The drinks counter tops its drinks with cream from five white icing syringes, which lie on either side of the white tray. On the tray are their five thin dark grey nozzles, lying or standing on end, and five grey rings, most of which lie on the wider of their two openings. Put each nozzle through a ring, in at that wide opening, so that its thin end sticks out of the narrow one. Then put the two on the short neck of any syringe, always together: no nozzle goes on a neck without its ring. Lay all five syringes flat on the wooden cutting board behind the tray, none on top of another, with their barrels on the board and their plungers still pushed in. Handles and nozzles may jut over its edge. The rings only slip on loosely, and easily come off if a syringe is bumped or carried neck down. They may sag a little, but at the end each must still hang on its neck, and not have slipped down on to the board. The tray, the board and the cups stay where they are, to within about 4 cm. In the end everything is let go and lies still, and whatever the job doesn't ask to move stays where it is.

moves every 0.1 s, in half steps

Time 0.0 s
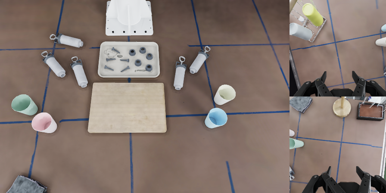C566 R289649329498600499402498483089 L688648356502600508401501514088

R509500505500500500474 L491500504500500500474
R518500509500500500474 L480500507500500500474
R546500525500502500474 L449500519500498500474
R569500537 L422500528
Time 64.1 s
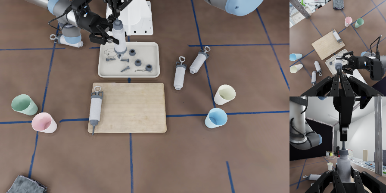C566 R484634368585498447447499415044 L481610370500600500415500553006

L498522492
L506516490
L512510500
L514506508
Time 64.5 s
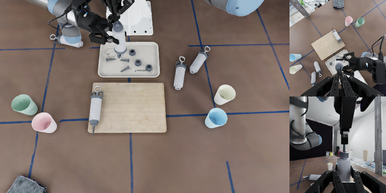C566 R484634368585498447447499415044 L481612369500600500415500553006

L504502512
L495502516
L486502508
L482502499
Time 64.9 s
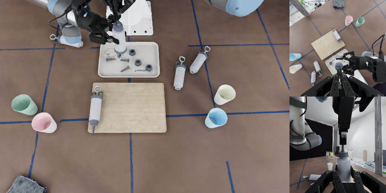C566 R484634368585498447447499415044 L481613371500600500415500553006

L489502491
L496500484
L504500489
L510498495
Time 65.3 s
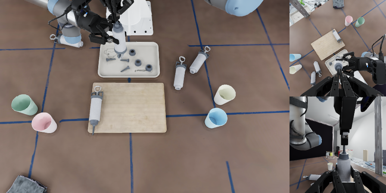C566 R484634368585498447447499415044 L480613370500600500415500553006

L507500500
L503500502
hold
hold
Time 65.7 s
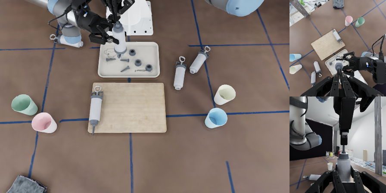C566 R484634368585498447447499415044 L481613370500600500415500553006

hold
hold
L499500502500500500540
L499500502500500500540
L499490502500500500540
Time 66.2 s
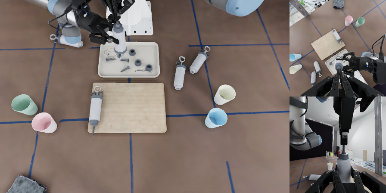C566 R484634368585498447447499415044 L481613370500600500415500553013

L498480499500502500540
L502456501500502500530
L505434503500502500515
R499504495505502503490 L527436516500500500505
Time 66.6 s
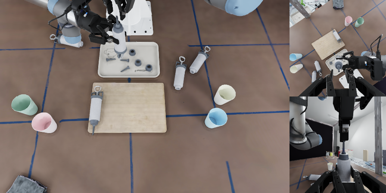C566 R484634368585498447447499415044 L481609370501600500415500553048

R496510488511504504490 L549444532500500500505
R492524470525508513490 L583468557
R486536454537510520490 L609488575
R479556429557518529490 L621528577500506500500
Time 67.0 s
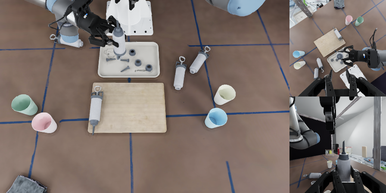C566 R483636365583507445445504417044 L489604376500600500415500553051

R474572412572526539490 L622558576500510500500
R467590392588538548490 L603604554500518500500
R458602379596548553490 L583642533500524500500
R453610369601558558490 L562674514500530500500
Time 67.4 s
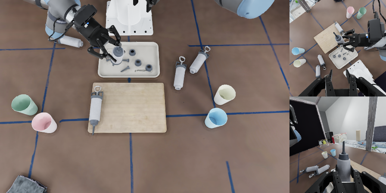C566 R481647353572541444433519428044 L502615383501600500419500559051

R447612366601566561490 L547694500500532500500
R446610365597576563490 L537708492500534500500
R444608364594582565490 L532716489500536500500
R447610370586582566490 L532720486500536500500
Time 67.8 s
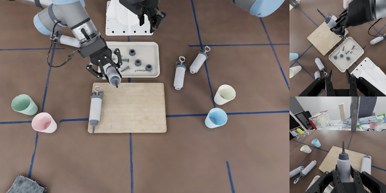C566 R476661336540578452411521460044 L507639383500600500428500569051

R448616376580580564490 L532722486500538500500
R459620394570566554490 L530718485500536500500
R467622410560552543490 L529714487500534500500
R478618431550534530490 L523692488500528500500
